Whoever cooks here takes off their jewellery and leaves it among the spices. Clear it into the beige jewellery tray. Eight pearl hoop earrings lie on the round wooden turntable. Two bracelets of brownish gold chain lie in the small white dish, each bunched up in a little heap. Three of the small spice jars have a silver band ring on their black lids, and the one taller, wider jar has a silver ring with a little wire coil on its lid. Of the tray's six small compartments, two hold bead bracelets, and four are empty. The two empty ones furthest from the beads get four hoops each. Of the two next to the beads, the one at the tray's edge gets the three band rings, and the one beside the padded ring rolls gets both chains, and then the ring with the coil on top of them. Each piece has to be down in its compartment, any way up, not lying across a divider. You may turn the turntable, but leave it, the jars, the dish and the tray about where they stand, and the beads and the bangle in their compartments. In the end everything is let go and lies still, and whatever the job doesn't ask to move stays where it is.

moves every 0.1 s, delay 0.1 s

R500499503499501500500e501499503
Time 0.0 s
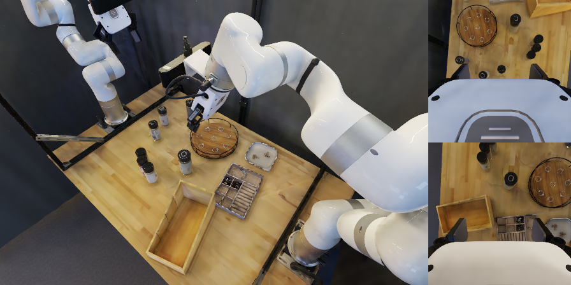C551 R495622368471594516444497417088e580590279 L431610443536591479556497583089e336603514

R501499511498503502500e503495511
R502499523496506504500e506490522
R503501534493510505500e506486535
R503507546490513505500e505484547
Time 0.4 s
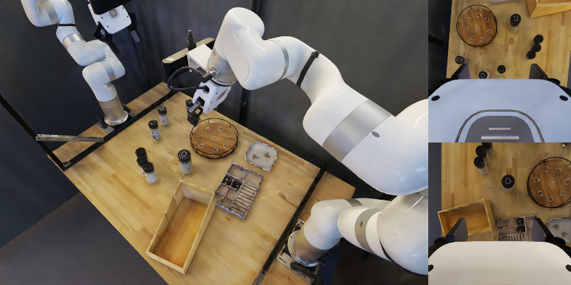C551 R495622379467593514435488425088e581586290 L431610443536591479556497583089e336603514

R503517555488515504500e502486556
R504530563487517503500e499490564
R504544567487518500500e494495568
R504560569487520497500e488502571
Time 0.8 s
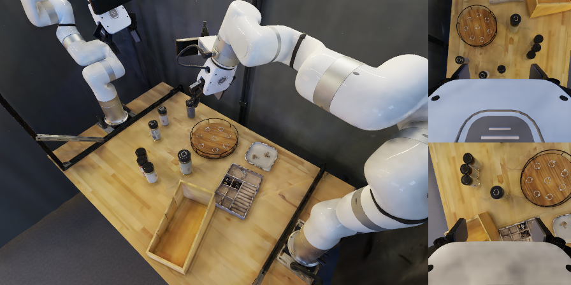C551 R496635405468595507418476448088e579584314 L431610443536591479556497583089e336603514

R503574566488520495500e482510570
R506585560489520492500e477517566
R508591551490519490500e473523561
R508592541492516489500e470528553
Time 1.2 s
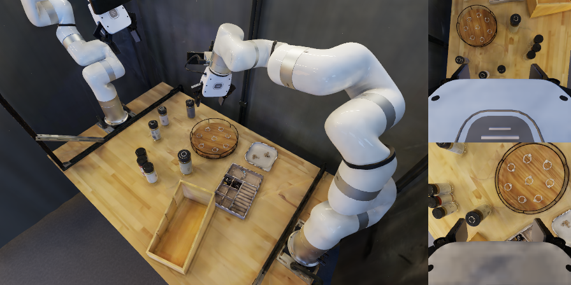C551 R498669428480598501405481477088e570590338 L431610443536591479556497583089e336603514

R511589534495514487500e470530545
R512580526497512487500e473530536
R510566518498508490500e477526527
R509548512499505492500e483520518
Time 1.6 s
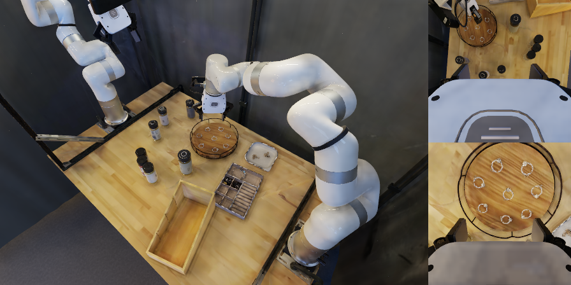C551 R502698438497600500400497492088e561600351 L431610443536591479556497583089e336603514

R507528507500504495500e490512510
R502511503e496505503
R501502501
hold
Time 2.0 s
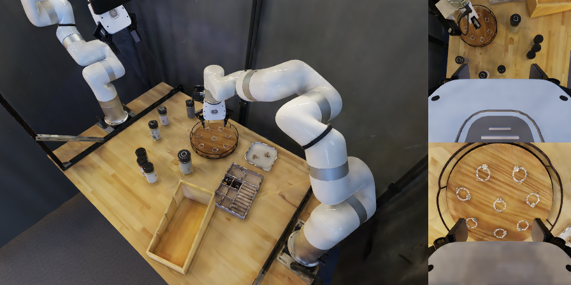C551 R504703439499600500400499495088e558603354 L431610443536591479556497583089e336603514

hold
hold
R499512498500499500460
R498523497500499500460
R500536495499500499464
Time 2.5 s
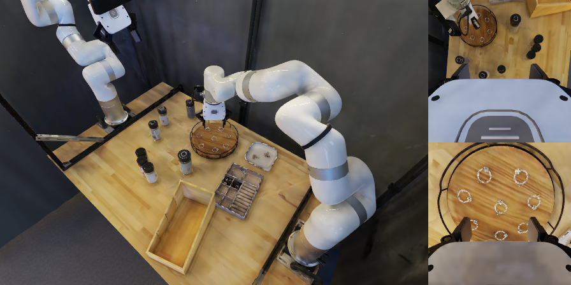C551 R503707440499600501400499494059e557604355 L431610443536591479556497583089e336603514

R501541497499500499483
R502534497499499499494
R502524498
R501510500
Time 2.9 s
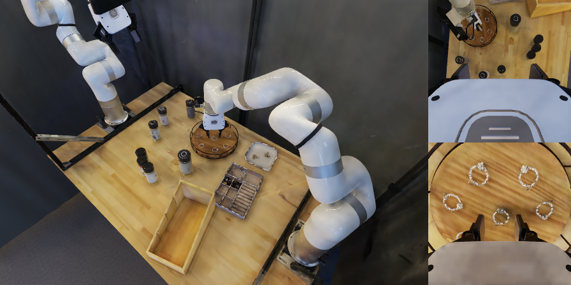C551 R503720439499600500400499494043e555608358 L431610443536591479556497583089e336603514

R501504499
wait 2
R500501500
R501502500
R501503500
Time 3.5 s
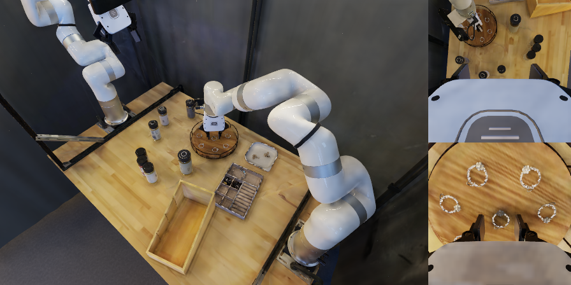C551 R503721439500600500400500494043e555609359 L431610443536591479556497583089e336603514

R501504500
R501504500
R501504500
R501503500
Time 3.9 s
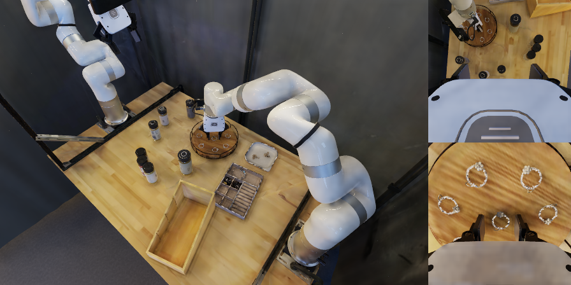C551 R503722439500600500400500493043e555609359 L431610443536591479556497583089e336603514

R501503500
R501503500
R501503500
R501502500
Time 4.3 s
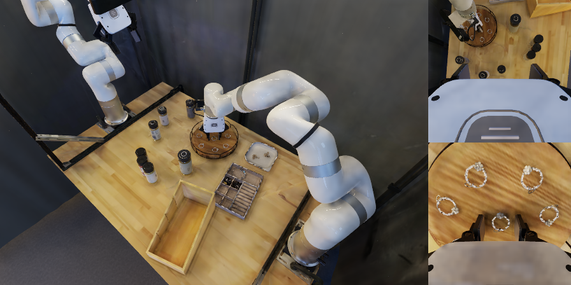C551 R503723439500600500400500493043e554610359 L431610443536591479556497583089e336603514

R500502500
R500502500
R501502500
R500502501
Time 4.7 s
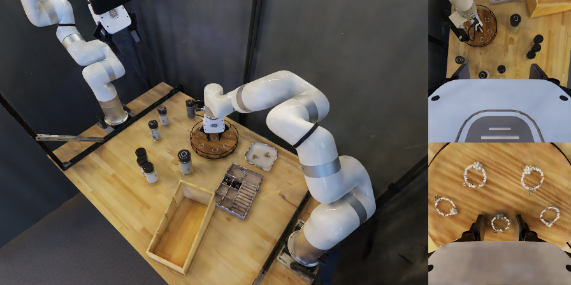C551 R503724439500600500400500493043e554610360 L431610443536591479556497583089e336603514

R500503500
R501503500
R500500500
hold
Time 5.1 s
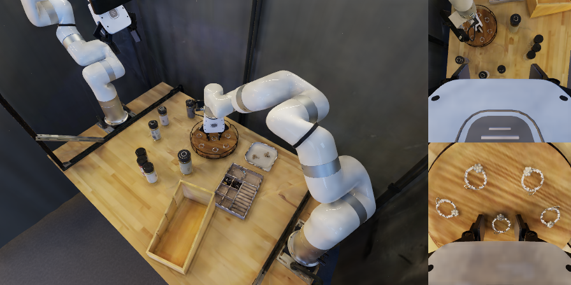C551 R503724439500600500400500493043e554610360 L431610443536591479556497583089e336603514

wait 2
R500499500
hold
R500499500500500500476
R500499501500500500475
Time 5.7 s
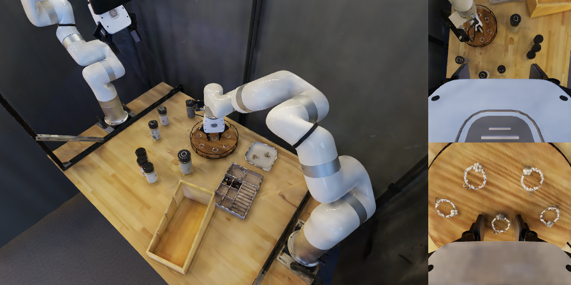C551 R503723439500600500400500493037e554610360 L431610443536591479556497583089e336603514

R500499501500500500482
R500500500500500500493
R500500500500500500493
R500500500500500500493
R501489492
R502478485
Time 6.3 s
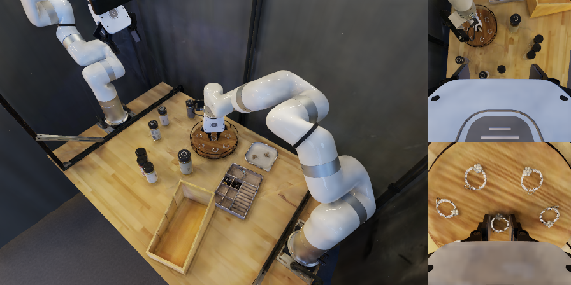C551 R504722438500600500400500494026e555607357 L431610443536591479556497583089e336603514

R504474462501507501490
R508478442501515501490
R512487429499519500490
R513491429499522499490
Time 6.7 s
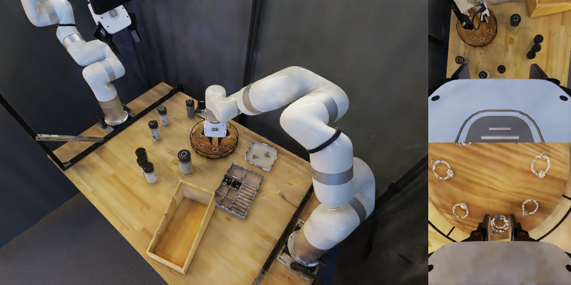C551 R507713414499600501402499519026e562595342 L431610443536591479556497583089e336603514

R513496428499525499490
R512497429500526500490
R513498429500525500490
R513498428500525500490
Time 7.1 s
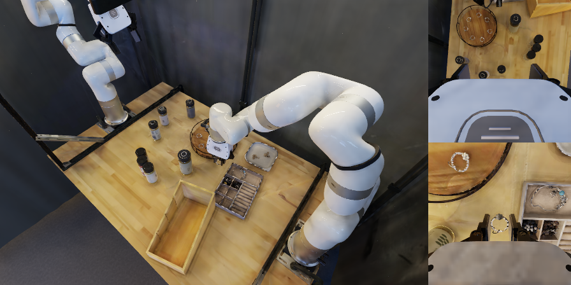C551 R511712385499600501418499557026e571586326 L431610443536591479556497583089e336603514

R512502429500523500490
R511505431500520500490
R509511442499515500490
R507515453500510500490
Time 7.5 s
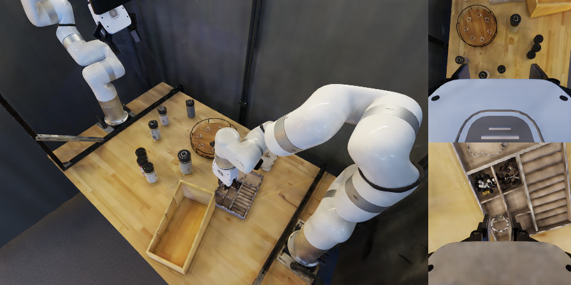C551 R515715362499600501437499577026e578583317 L431610443536591479556497583089e336603514

R506518472500505500504
R504518485
R502511494499500499490
R502504497
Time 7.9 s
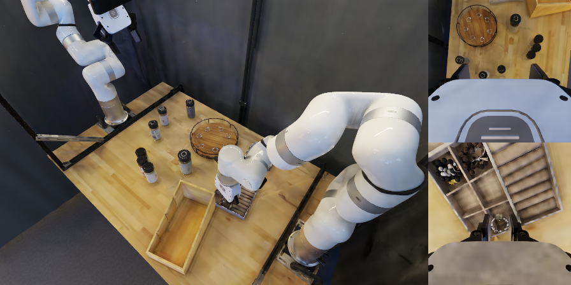C551 R517721354499600500440499580026e579583316 L431610443536591479556497583089e336603514

R499500500500499500504
hold
R499500500500500500490
R499503500
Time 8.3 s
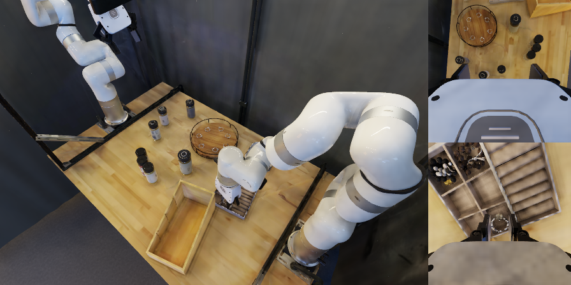C551 R516721354499600500440499580026e578583316 L431610443536591479556497583089e336603514

R499506500500500500504
R500505499500500500520
R501502499500500500519
R501501500500500500515
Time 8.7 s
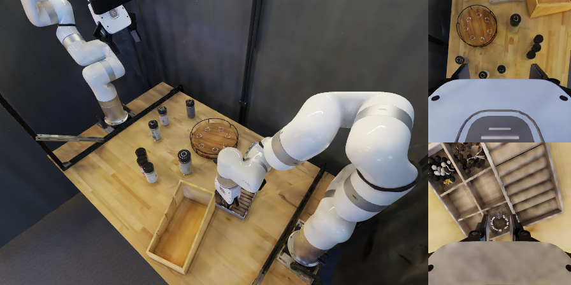C551 R516722354499600501440499580041e577583317 L431610443536591479556497583089e336603514

hold
hold
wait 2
R500488501
R500475503
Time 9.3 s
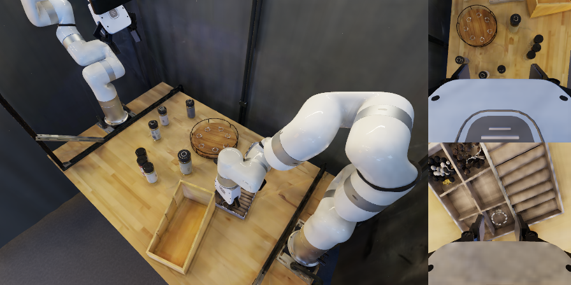C551 R517722354500600500440501580044e578583316 L431610443536591479556497583089e336603514

R493467525501496501500
R489467545501492501500
R487478560501491502500
R487490567501489501500
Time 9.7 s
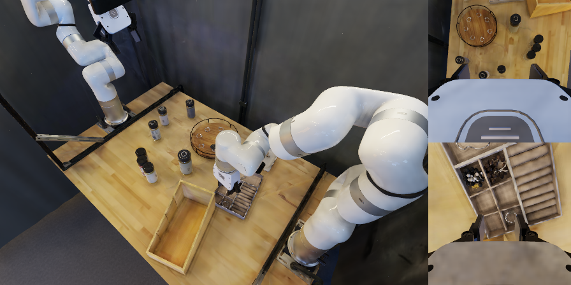C551 R514710369499600501430499572044e579583317 L431610443536591479556497583089e336603514

R490498568500488500500
R488498569500487500500
R489499569500487500500
R488499569500487500500
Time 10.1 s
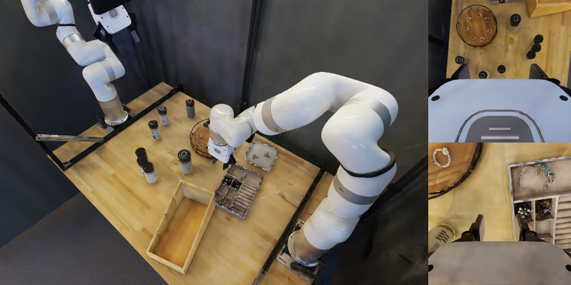C551 R509709396499600500416499555044e568588330 L431610443536591479556497583089e336603514

R489504565500488500500
R488508562501489500500
R493521540501492500500
R495531520500494500500
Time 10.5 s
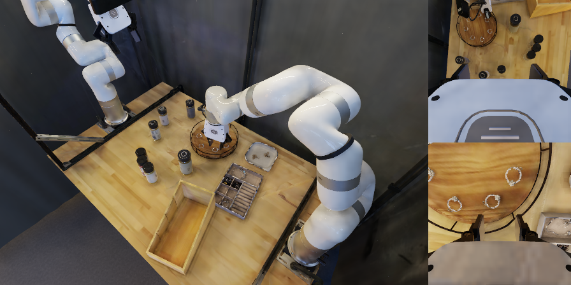C551 R505714421499600501408499539044e559596344 L431610443536591479556497583089e336603514

R499530503499497500500
R499522501
R501511499
R501505499
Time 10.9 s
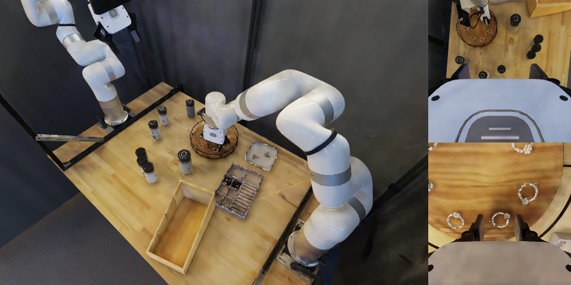C551 R505722421499600501407499538044e556599348 L431610443536591479556497583089e336603514

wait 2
R499500500
R499501500
R499502500
R500503500
R500503500
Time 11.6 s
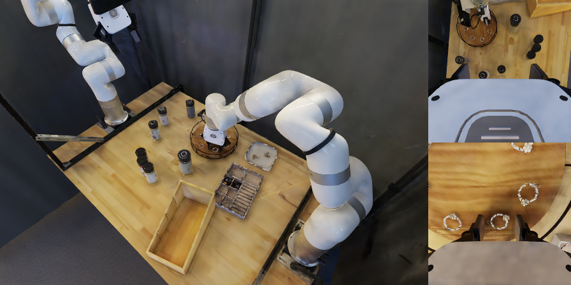C551 R505722421499600501407499538044e556600349 L431610443536591479556497583089e336603514

R500503500
R500502500500500499474
R500501500500500499474
R499500500500500500482
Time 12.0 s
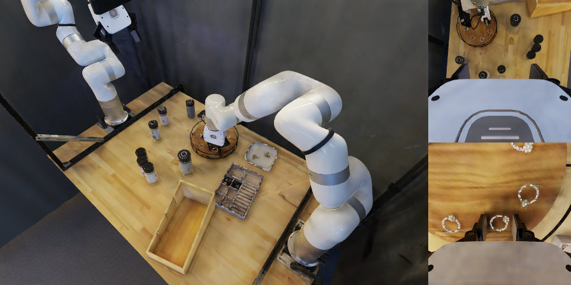C551 R505723421500600501407500538026e556600349 L431610443536591479556497583089e336603514

R500500500500500500493
R500500500500500500493
R500500500500500500493
R500489499
R500477499
R501465485500504501490
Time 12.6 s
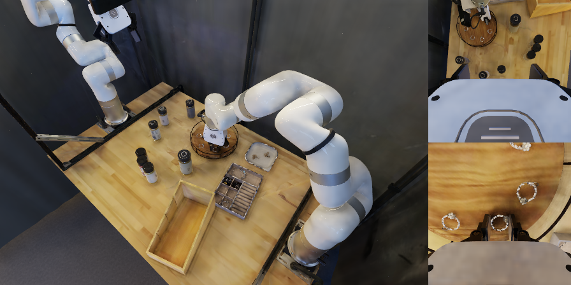C551 R505719420500600500407500538026e557598346 L431610443536591479556497583089e336603514

R504462470500508501490
R507475451501510500490
R510490440501512500490
R513503432499513500504
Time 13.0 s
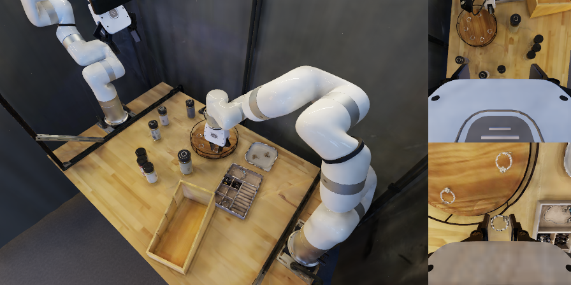C551 R508709403499600501415499553026e565590334 L431610443536591479556497583089e336603514

R513507434499514500490
R512510433499513500493
R512510433499513500493
R512510436500512499493
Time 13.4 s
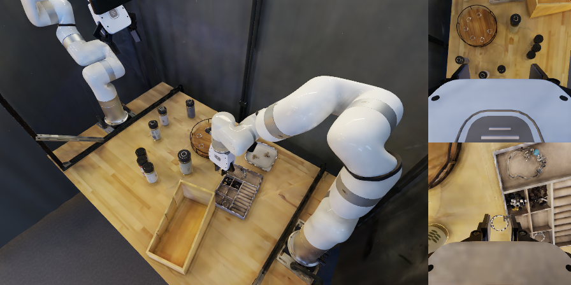C551 R512712376499600500430499571026e574584322 L431610443536591479556497583089e336603514

R511509440500510499490
R508513451499507500490
R507518462500505500490
R506519478
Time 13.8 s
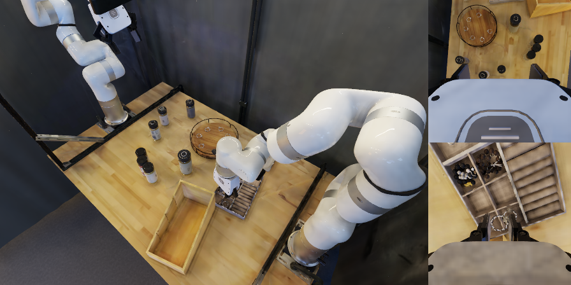C551 R516718357499600501440499580026e579583316 L431610443536591479556497583089e336603514

R504518490
R501511497499500499519
R502505498499500499519
R500500500500500500515
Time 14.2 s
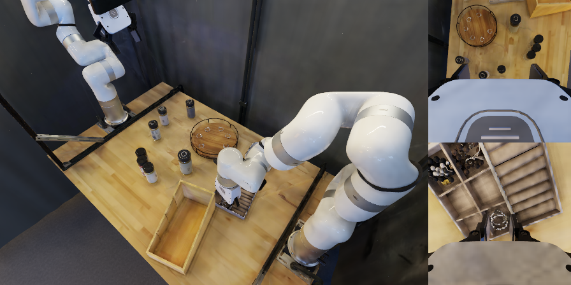C551 R517722354500600500440500580040e577583317 L431610443536591479556497583089e336603514

R500500500500500500505
hold
hold
hold
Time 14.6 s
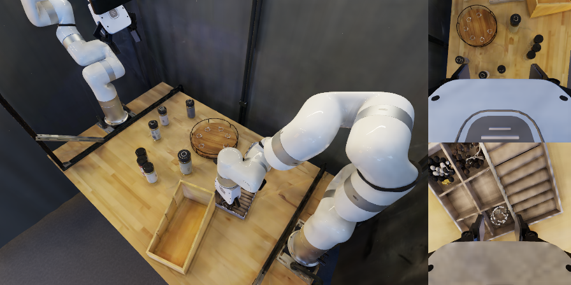C551 R517722354501600500440500580044e578583316 L431610443536591479556497583089e336603514

hold
R499488501
R498477502
R482469520501493502500
R471469534501486502500
R465478549501481502500
